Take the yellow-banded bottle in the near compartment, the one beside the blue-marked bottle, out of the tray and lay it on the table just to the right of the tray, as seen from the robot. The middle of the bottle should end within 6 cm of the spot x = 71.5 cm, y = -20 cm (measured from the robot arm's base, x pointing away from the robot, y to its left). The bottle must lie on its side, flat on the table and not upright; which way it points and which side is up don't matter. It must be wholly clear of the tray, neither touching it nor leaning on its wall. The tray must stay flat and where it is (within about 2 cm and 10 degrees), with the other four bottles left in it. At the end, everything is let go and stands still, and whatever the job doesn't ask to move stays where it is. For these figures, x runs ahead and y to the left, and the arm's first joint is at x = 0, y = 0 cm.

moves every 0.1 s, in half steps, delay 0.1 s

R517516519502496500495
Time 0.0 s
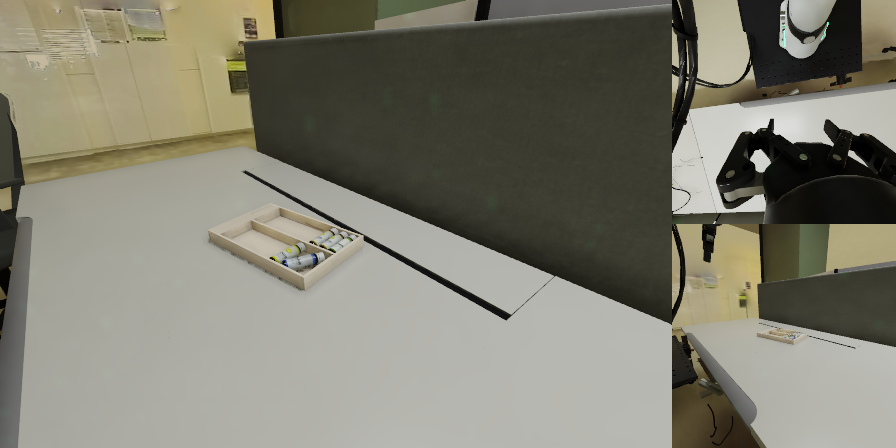C528 R411501308489598483449509586088e318411263

R536530540504490498495
R563554573508484498490
R582574596508480498494
R595584612510480500490
R604588621510480502495
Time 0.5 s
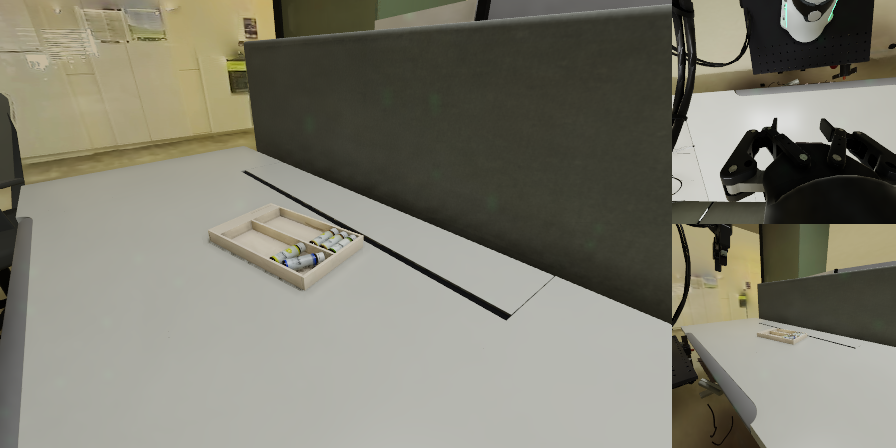C528 R421510319494599486442508581076e329407269

R610586625510480502490
R612586627510478502495
R614586627510478502490
R614586629510478502495
R614586629510480500489
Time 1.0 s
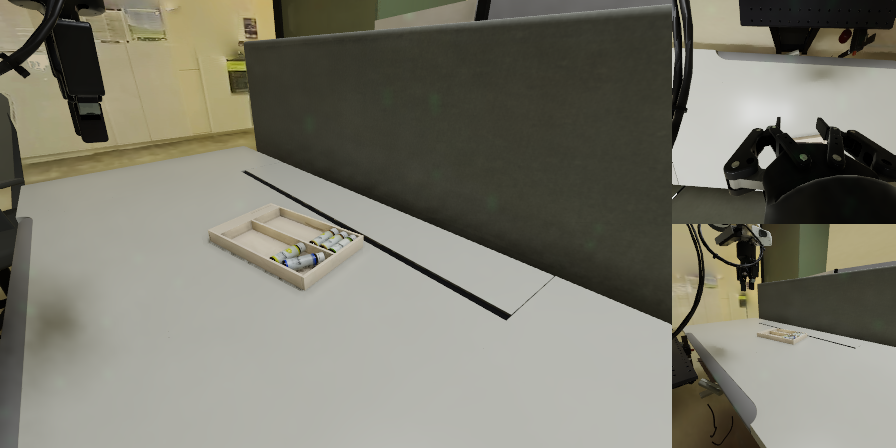C528 R438526339497600491432504573062e354405285

R616588629510480500494
R614590629510478500490
R614592629512478499495
R612600627512480497490
R610606623510482498494
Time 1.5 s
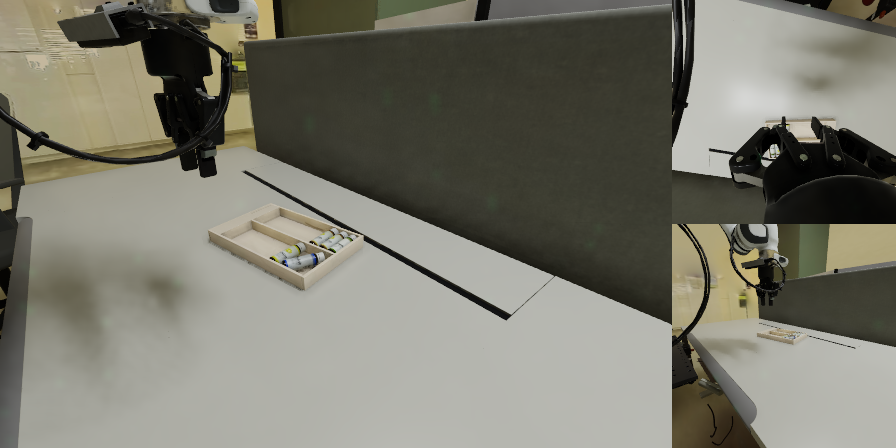C528 R456542360500600496423502564049e376413303

R605614617508488500490
R603620615506492500494
R593616602506496500492
R580608591
R565590571
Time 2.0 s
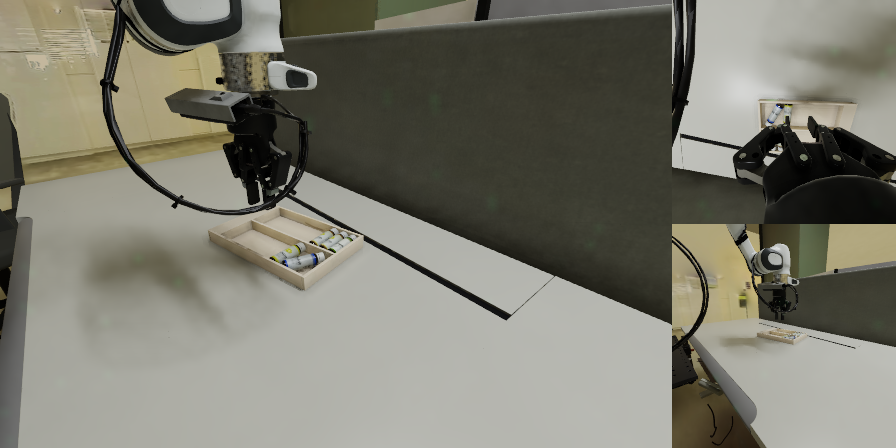C528 R470561375500600498420502560036e393428316

R553570560
R542548548
R534530541
R523514531
R517504525
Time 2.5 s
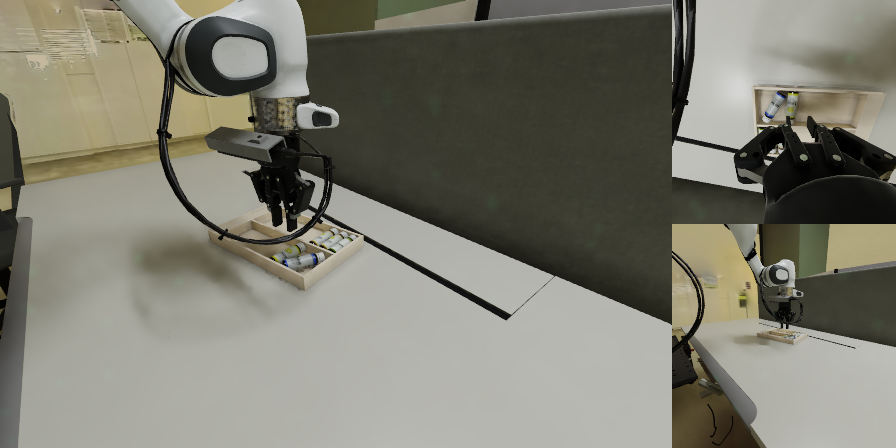C528 R476574382500600498419502559035e401440323

R513498519
R509496518
R507496516
R507496516
R507498514
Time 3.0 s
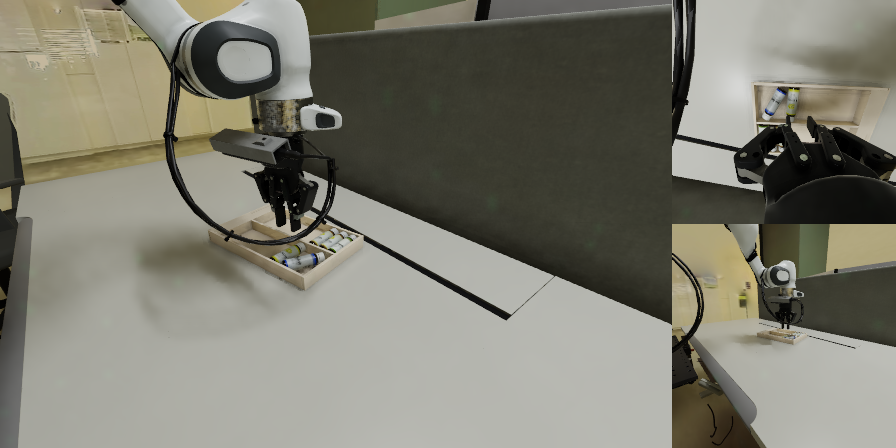C528 R477574383501600499420501559035e401442323

R504498508
R502500504
hold
hold
hold
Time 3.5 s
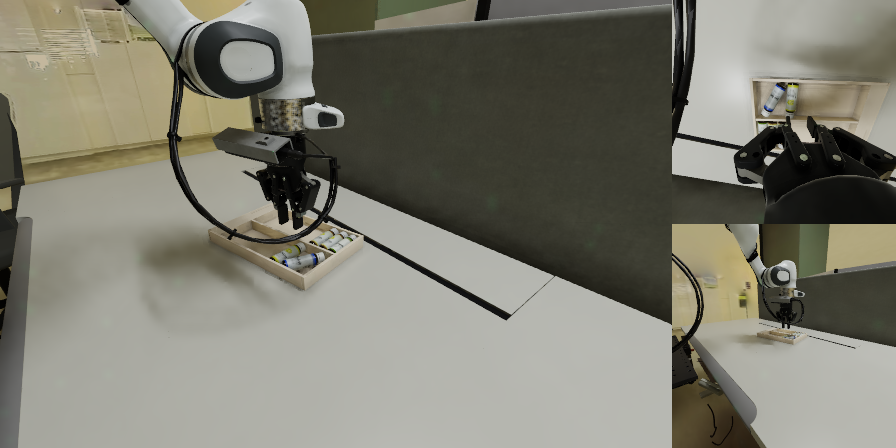C528 R478574385501600500420501560035e402443324

hold
R502522494500502502500
R506542490500506502500
R509554488500508500500
R515554487500508500500
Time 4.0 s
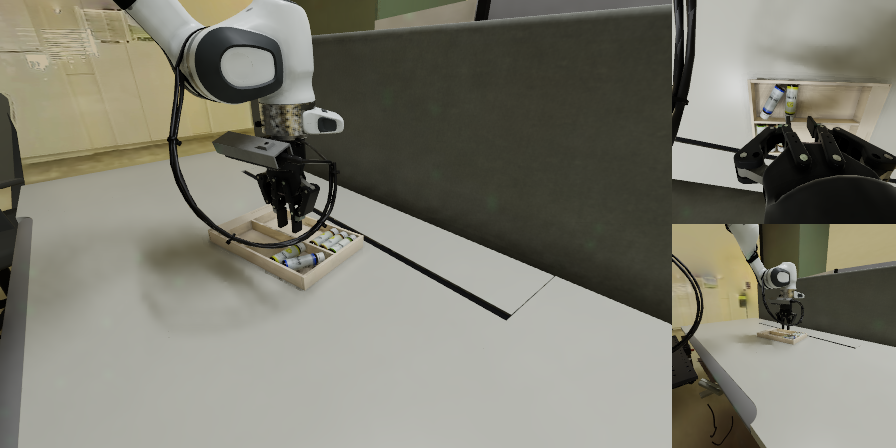C528 R477578384499600500420499561035e402444324

R516540491500506498500
R516530495500506498500
R514524497500506496500
R512522499500506496500
R510522498500506496500
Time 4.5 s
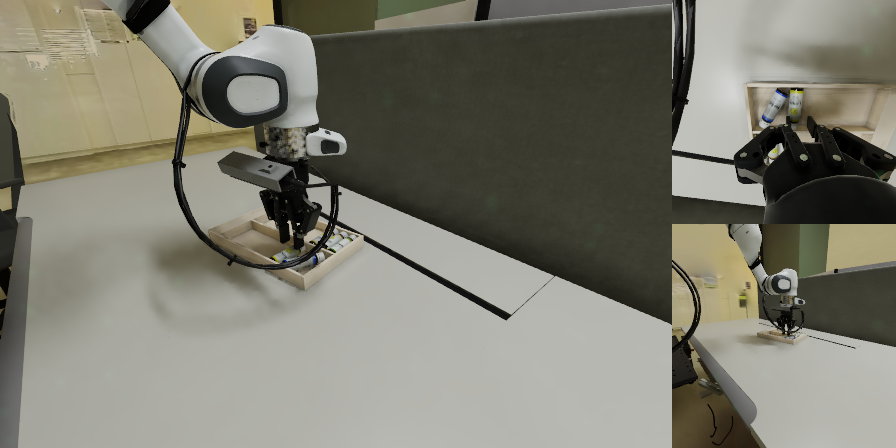C528 R478584383499600500421499561035e405448325

R510516498500506496500
R508514496
R506514496
R502516494
R502512494
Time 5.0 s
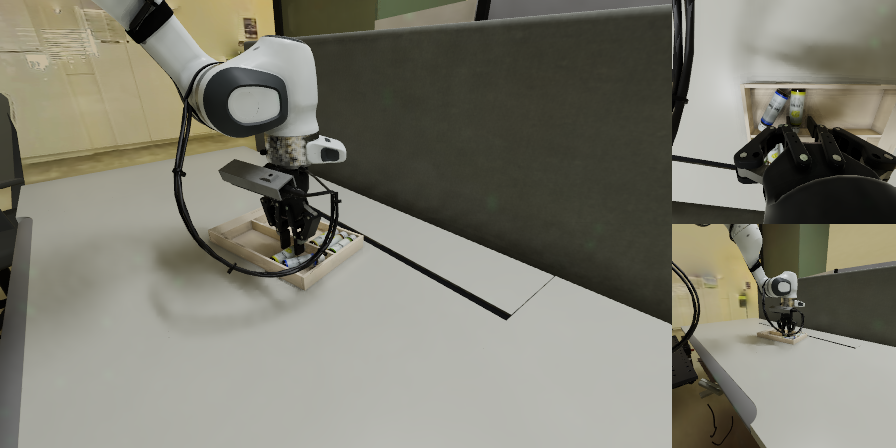C528 R478587383499600500421499562035e405450325

R504508494
R504504496
R504500496
R504500496
R504500496
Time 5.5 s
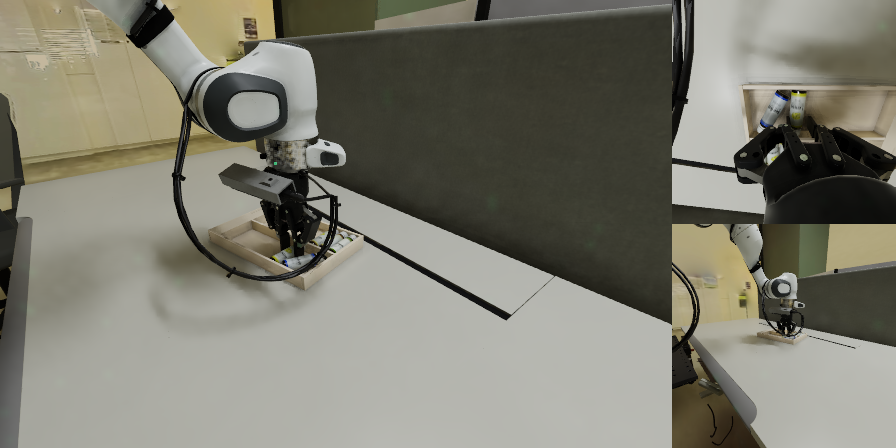C528 R478588383499600500422499562035e406451326

R502500494
R500500494
R498500494
R496500496
R496500496
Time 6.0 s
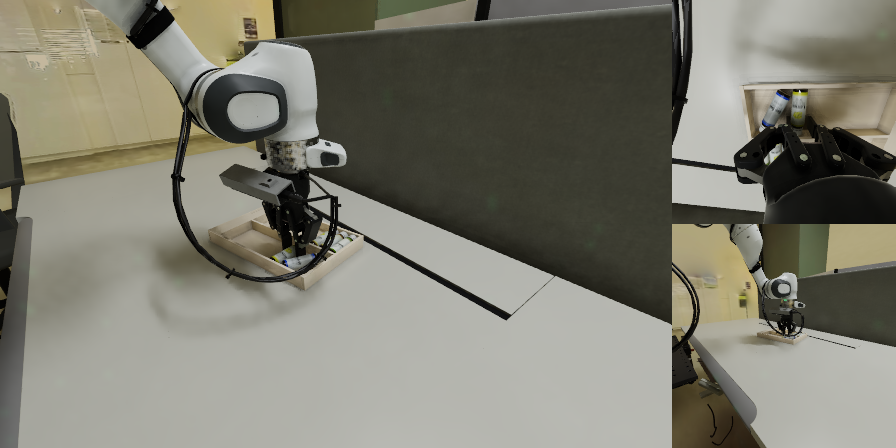C528 R479589382500600500423500564035e406451326

R498498498
R498496498
R500496498
R500496498
R500496498
R500496498
R500496498
R500496498
R500496498
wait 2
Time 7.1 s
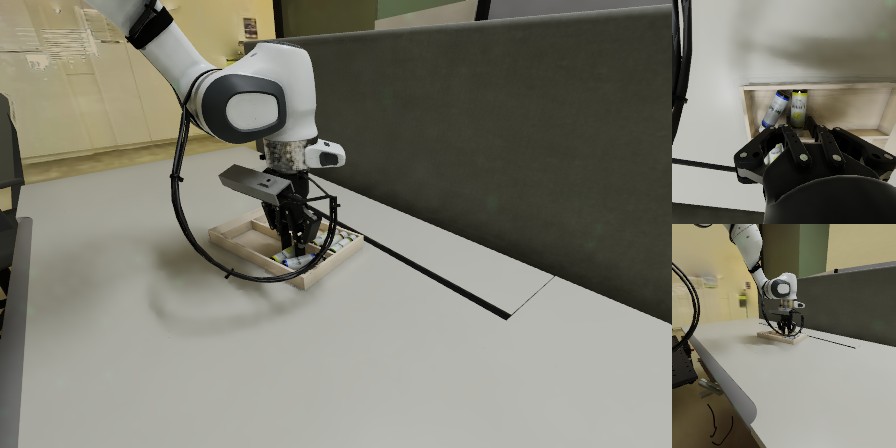C528 R479589382500600500423500564035e405451326

hold
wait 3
R500500500500500502465
R500500500500500502465
R500500500500500502468
R500500500500500502476
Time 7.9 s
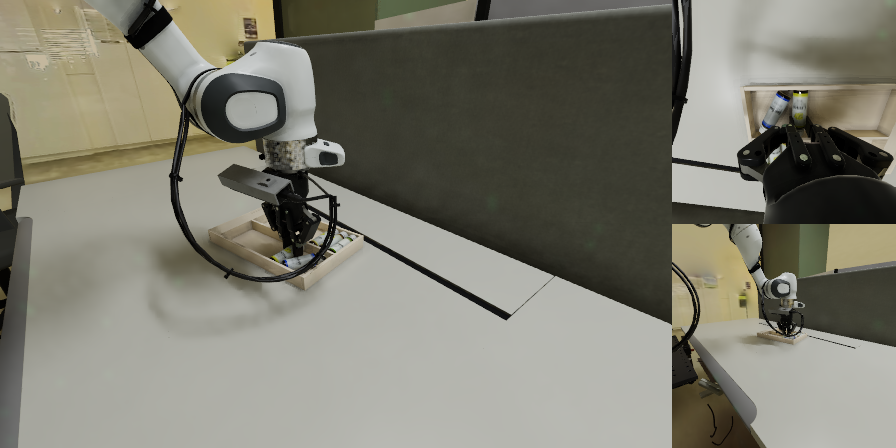C528 R479588382501600499423501563024e405451326

R500500500500500502476
R500500500500500502476
hold
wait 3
R498492502
R496484500
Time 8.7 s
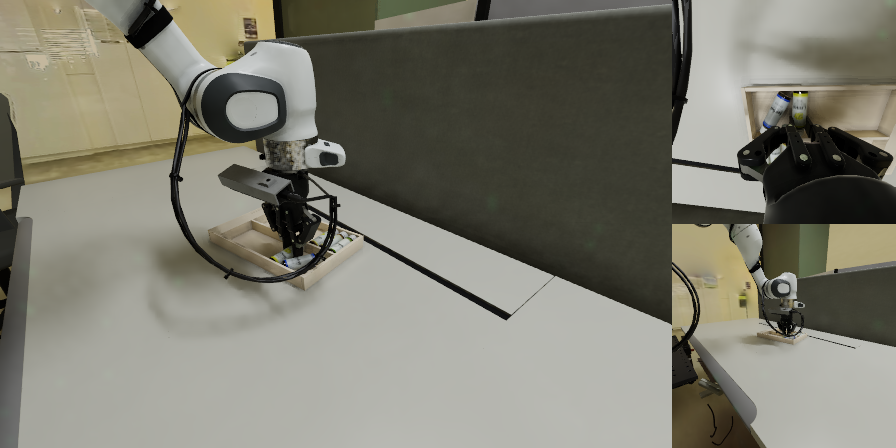C528 R479588382500600499423501564024e405450325

R496466500
R496450500
R496428500
R494412498
R492432496
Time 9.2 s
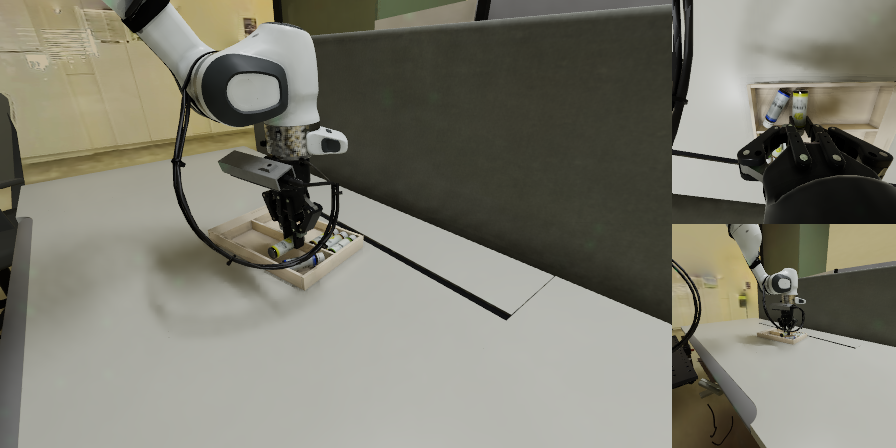C528 R479582382500600499423500564024e404447324

R488458495
R488484495
R488502495
R490506496
R492504498
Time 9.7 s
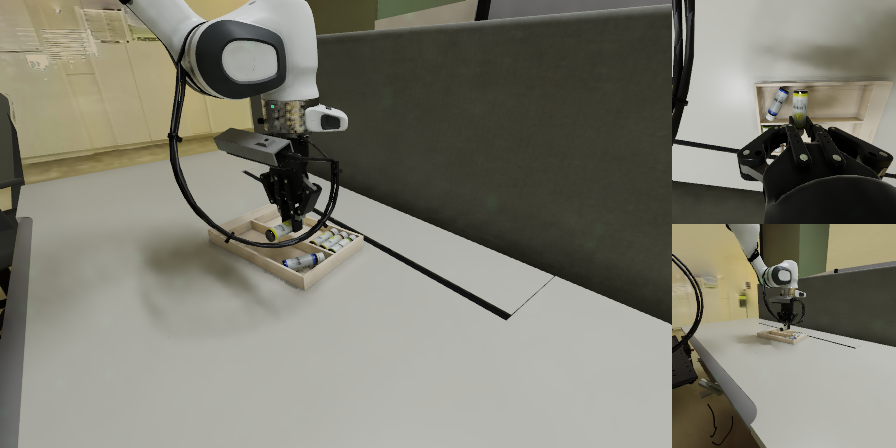C528 R479575382499600499423500564024e402442323

R496500500
hold
R502496502
R504498502
hold
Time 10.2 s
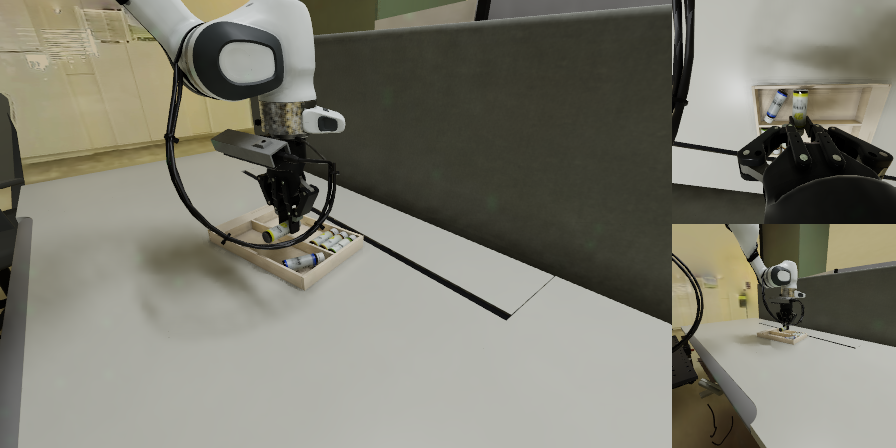C528 R478575382499600499423500564024e402442323

hold
hold
hold
hold
R525500487
R553500474500498500490
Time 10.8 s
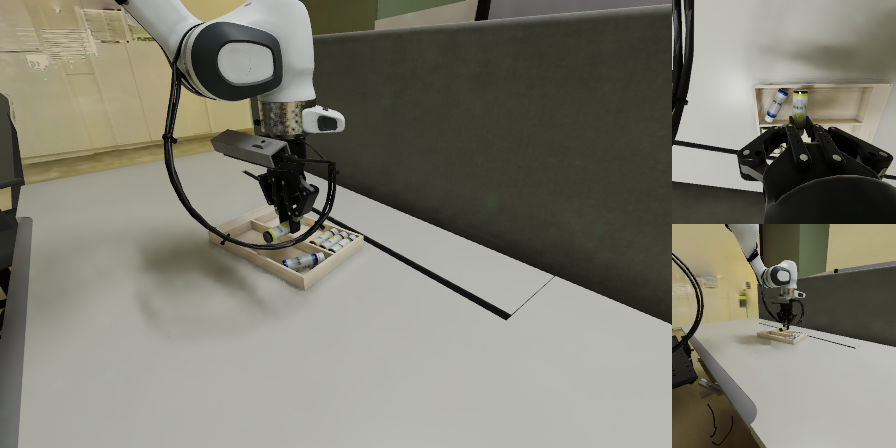C528 R478575381500600499423500564024e403442322

R592498456
R624498444500496500490
R639504440
R647512439498494502490
R648526445498494504490
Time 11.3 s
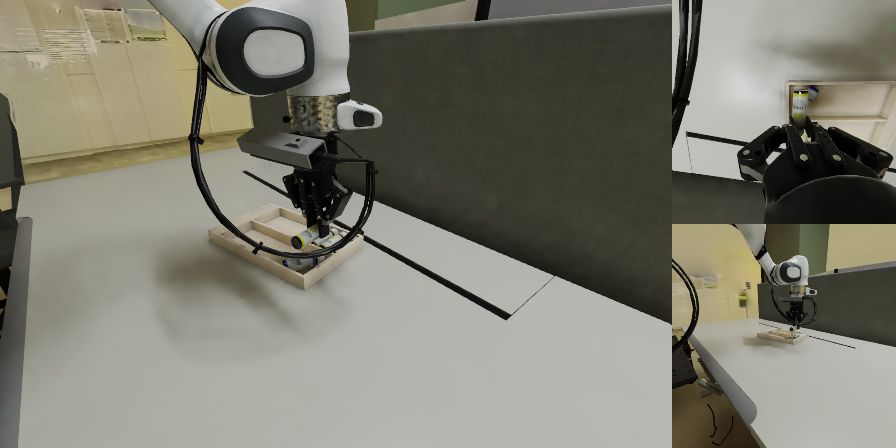C528 R495571370502600500422501563024e408446317

R646538451498494504490
R617564469498494504490
R587586486498494502490
R552594504
R529588515
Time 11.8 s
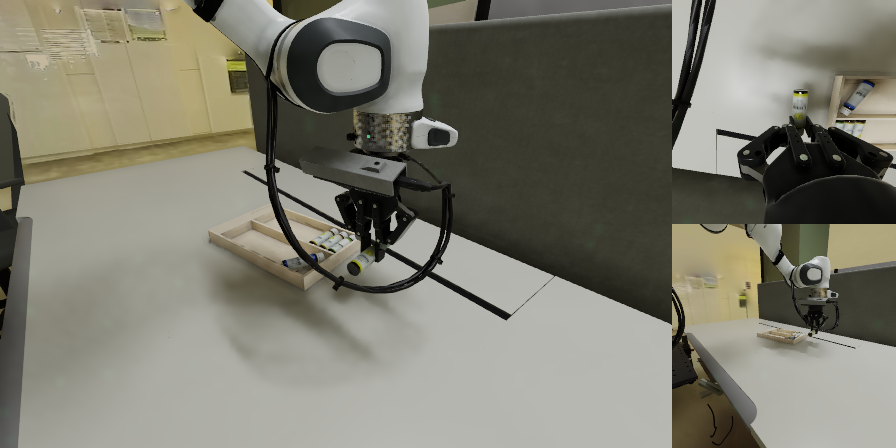C528 R516577359501600500421501562024e418461313

R517568519
R513550517
R511534516
R509526514
R505518512
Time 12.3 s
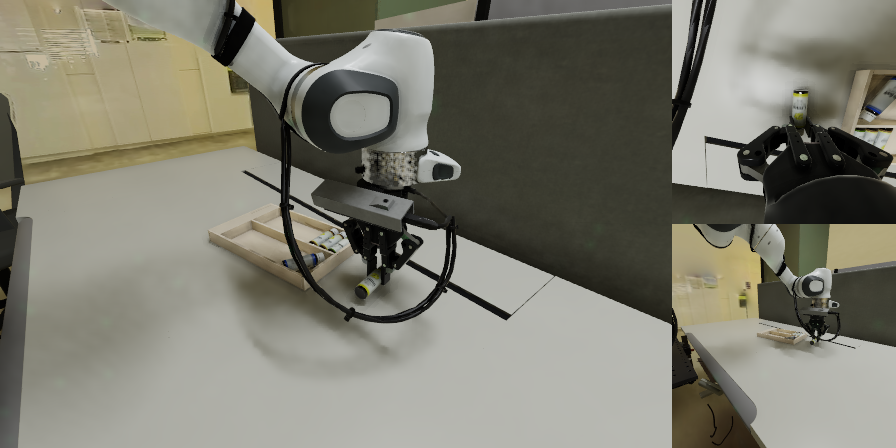C528 R518587360501600500421501561024e420471314

R502516510
R500514510
R500512510
R500512510
R500514510
R502510510
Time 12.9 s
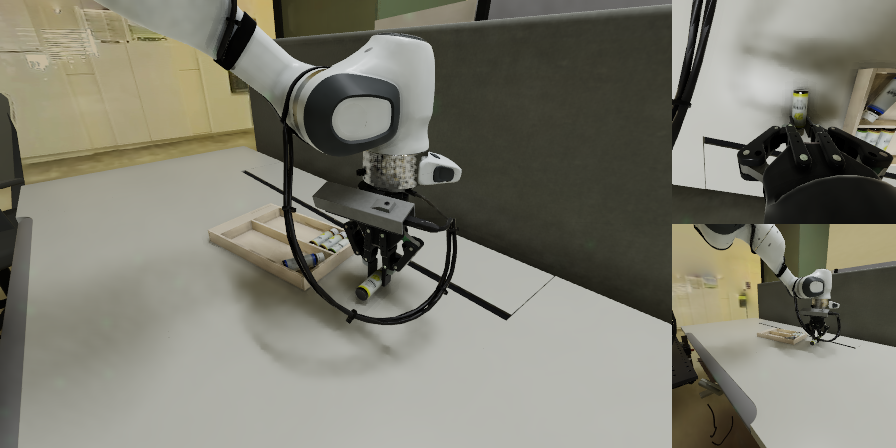C528 R518589360500600500421500561024e421473314

R506504510
R508498508
R506498504
R504498500
hold
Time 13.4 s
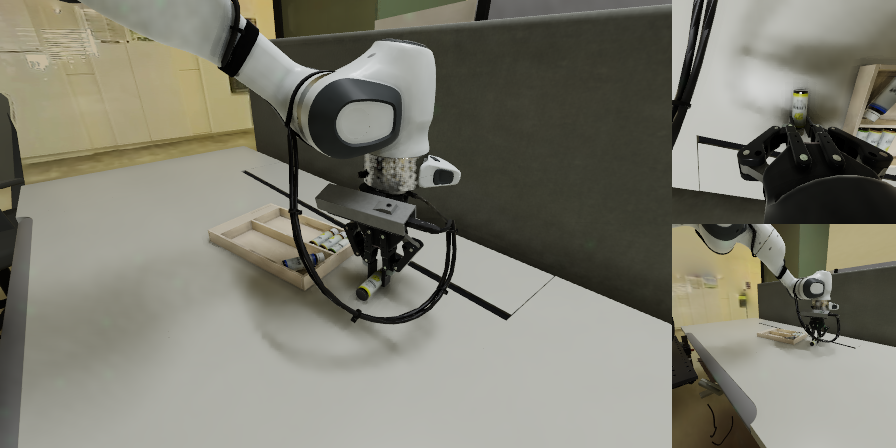C528 R518589362500600500420500560024e421476314

hold
R500498496
hold
hold
hold
R498498500500500500519
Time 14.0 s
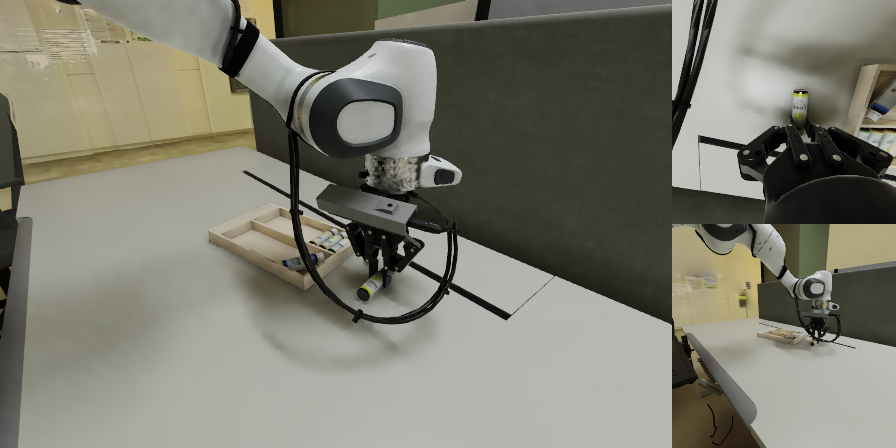C528 R519589361500600499420501560024e421477314

R498496500500500500519
R498496500500500502519
R498494500502500502511
R498474500
R498454500
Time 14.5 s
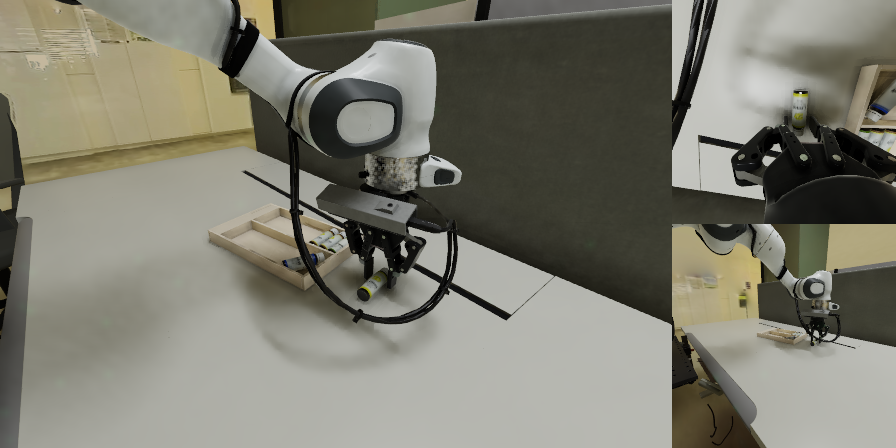C528 R519589361500600499420501560043e421476314

R498414500
R494380498
R490358496500502504540
R484350493500502504540
R478392491500502504540
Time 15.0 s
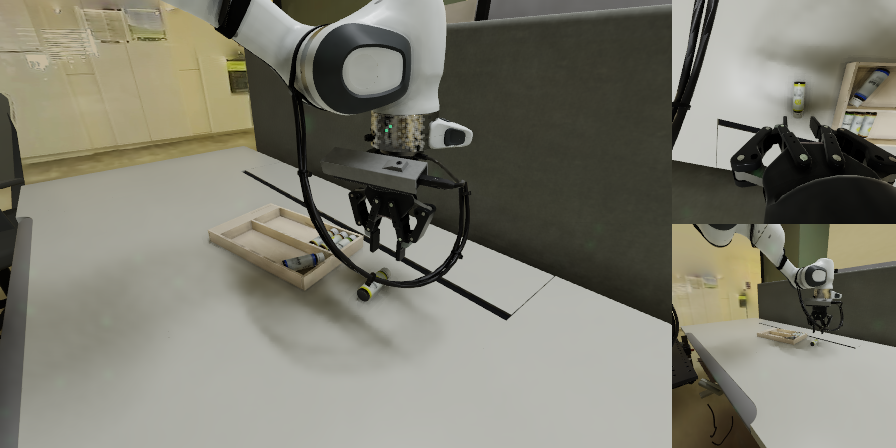C528 R522571363502600500420502560055e419468314

R475440489500502504534
R475480487500502504524
R477502489500502504515
R482504491500502504506
R486498493
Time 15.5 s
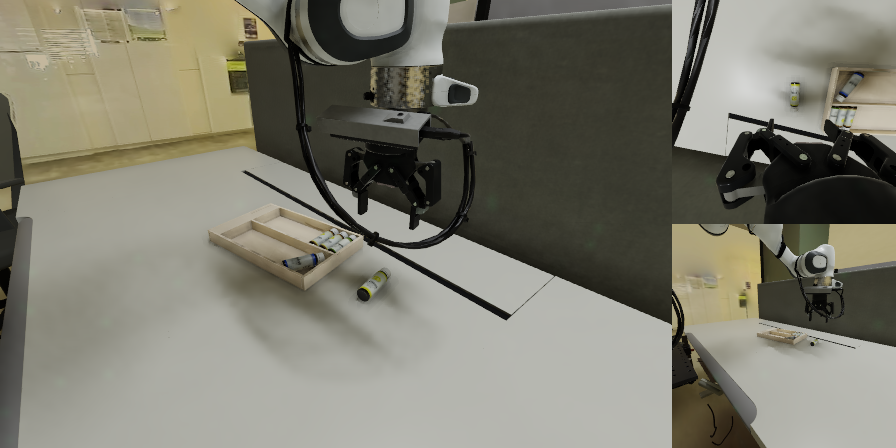C528 R520564362501600499420501560088e418461313

R492494496
R496490498
R498492502
R500498504
R500502506
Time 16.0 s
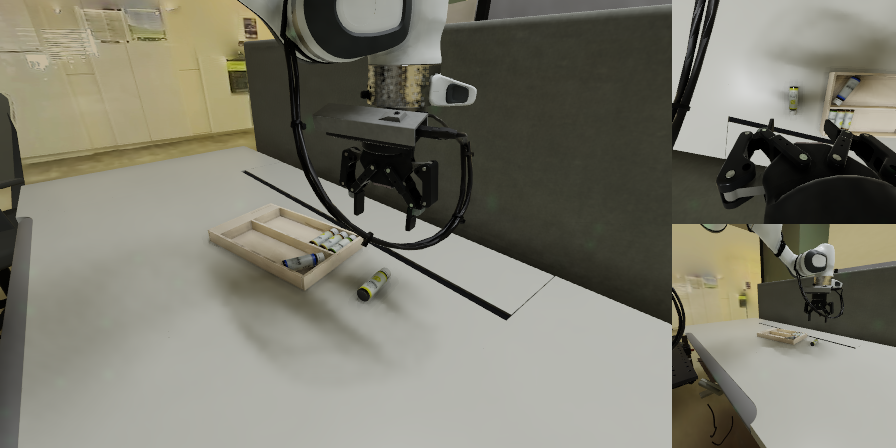C528 R518562360500600499420501560088e417459313

R500504506
R502504506
R502502504
R502502504
R502502502
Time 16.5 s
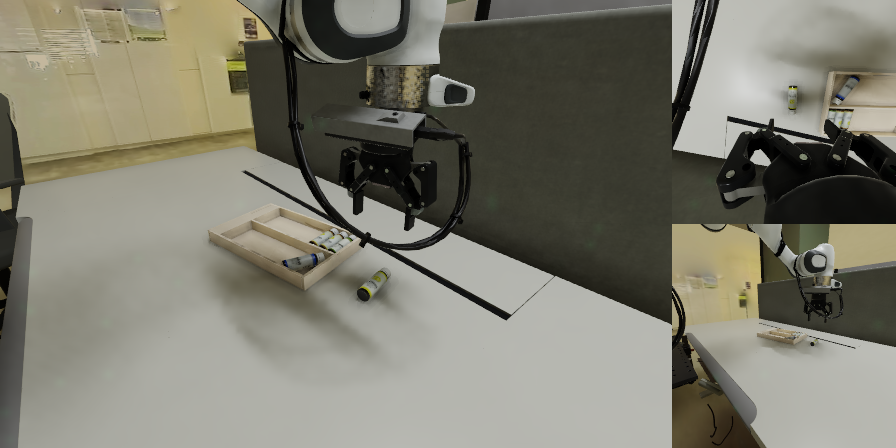C528 R518563361500600500420500560088e417459313

hold
hold
hold
hold
hold
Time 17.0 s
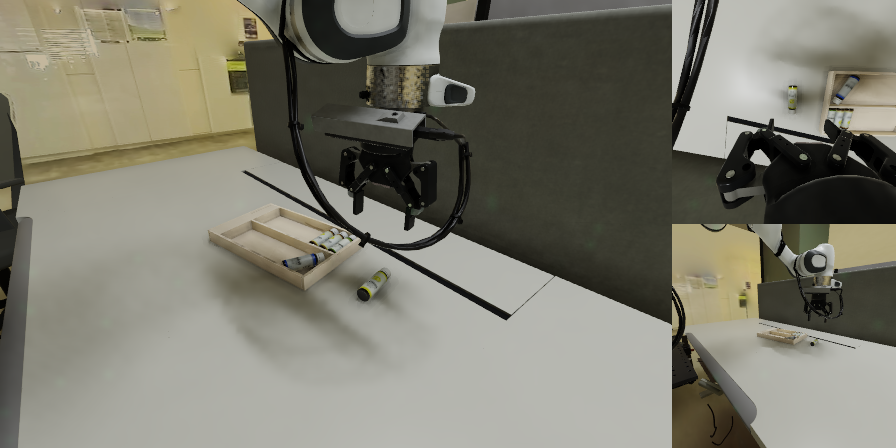C528 R518563361500600500420500561088e417459313

hold
hold
hold
hold
hold
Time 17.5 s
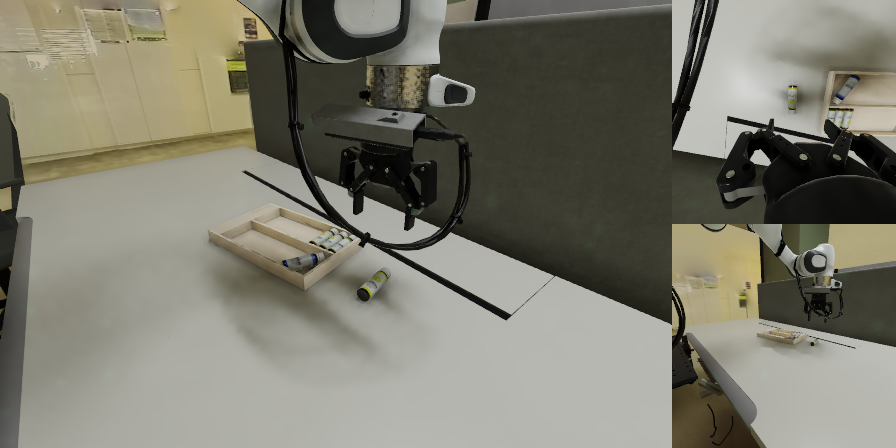C528 R518563361500600500420500561088e417459313

hold
hold
hold
hold
hold
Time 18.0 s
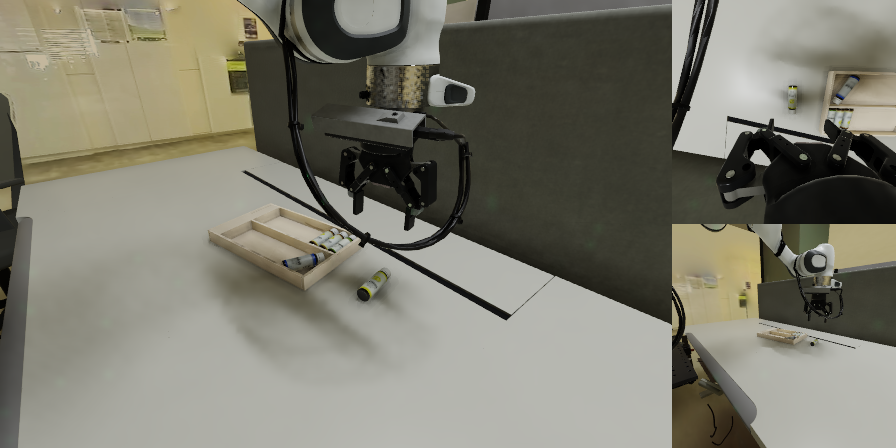C528 R518563361500600500420500561088e417459313

done
